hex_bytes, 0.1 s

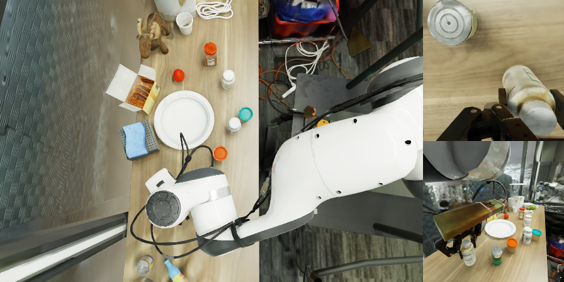R -94 844 -36, 1 100 1, -12 1 -99, 43. Camera 932, -1 99 17, 100 1 0

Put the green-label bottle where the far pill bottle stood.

80180A82F800800800F6C
